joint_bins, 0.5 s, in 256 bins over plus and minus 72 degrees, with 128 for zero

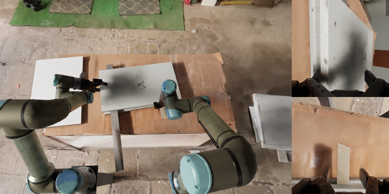R joints 99 -85 123 -129 -90 1, 421 -151 73, 0 0 -100, -14 99 0, 64. L joints 89 -56 112 -161 -145 163, 585 246 67, 12 -83 -55, 8 -54 84, 88. Camera 7 -13 1176, 41 -2 -91, -3 -100 1

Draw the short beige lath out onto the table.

128 133 131 121 128 128 187 128 125 128 131 128 128 255
